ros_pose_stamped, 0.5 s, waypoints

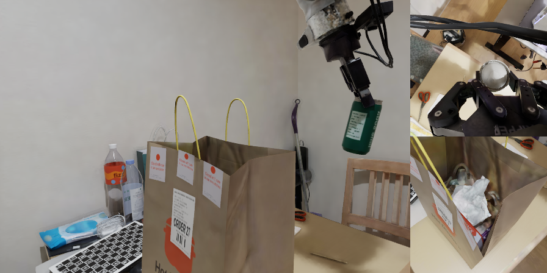R 453 -189 460, -33 -21 -92, -54 84 0, 53. Camera 170 457 491, 80 -58 -15, -59 -80 -4
pose: {position: {x: 0.4526, y: -0.1890, z: 0.4604}, orientation: {x: 0.278, y: -0.940, z: 0.055, w: 0.189}}
gripper: {position: 0.0533}

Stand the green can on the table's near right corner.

pose: {position: {x: 0.4695, y: -0.3371, z: 0.2994}, orientation: {x: 0.374, y: -0.879, z: 0.100, w: 0.280}}
gripper: {position: 0.0402}
